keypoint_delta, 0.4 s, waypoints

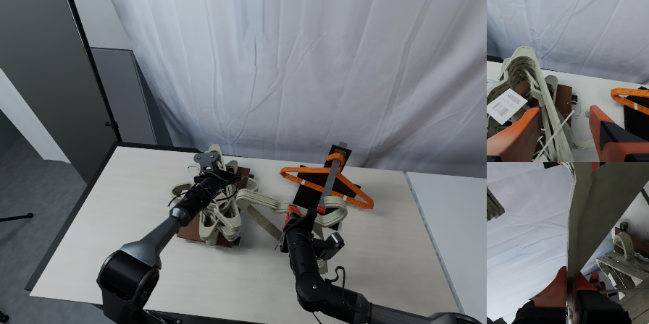R 149 614 360, -1 19 98, -31 93 -18, 4. L -51 704 569, 26 52 82, 95 -27 -13, 50. Camera 946, 2 75 66, 100 -2 0

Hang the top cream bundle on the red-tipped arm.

R519599476493517497517508497 L562490454424554497429528459
